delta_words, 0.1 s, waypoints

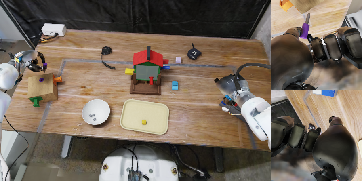R 360 661 385, 23 93 27, 11 26 -96, 36, tips 3 -135 244, 3 -180 245, 13 -139 144, 30 -147 140, 45 -146 122. L -455 741 593, 20 95 26, -47 -14 87, 13, tips -36 148 234, -38 171 236, -17 145 149, 0 151 138, 18 158 128. Camera 900, 0 86 52, 100 0 0

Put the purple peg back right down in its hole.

R right 0 tipaway 0 open 1t500499500i500500500l500500500 L left 11 up 4 near 7 tipaway 2 ccw 3 tipright 4 close 13t500500500i500500500l500500500
